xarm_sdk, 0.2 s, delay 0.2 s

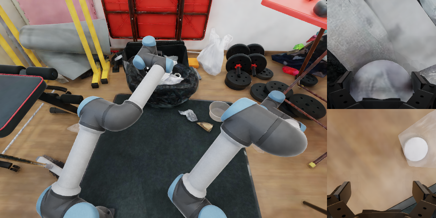R 561 -666 49, 0 0 -100, -80 60 0, 85. L 877 13 215, 18 -9 -98, -21 -98 5, 81. Camera -55 -60 953, 64 1 -77, 2 -100 1
right.set_servo_cartesian([560.8, -665.5, 49.1, 179.9, -0.2, -126.5])
right.set_gripper_position(849)
left.set_servo_cartesian([877.4, 13.0, 214.7, 177.0, -11.2, -11.7])
left.set_gripper_position(807)

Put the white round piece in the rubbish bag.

right.set_servo_cartesian([560.8, -665.6, 49.1, 179.9, -0.3, -126.6])
left.set_servo_cartesian([877.0, 14.3, 190.0, 176.8, -11.3, -11.8])
left.set_gripper_position(656)
